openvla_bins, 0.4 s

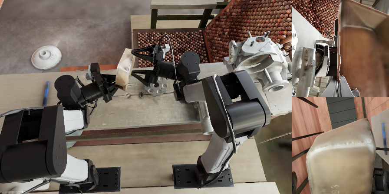R -38 -118 636, -98 -22 1, -11 56 82, 97. L -82 -66 643, 86 -44 25, -5 -57 -82, 4. Camera 715, 2 -41 -91

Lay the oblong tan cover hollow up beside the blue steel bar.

168 135 122 133 149 121 254 98 136 135 136 88 142 0
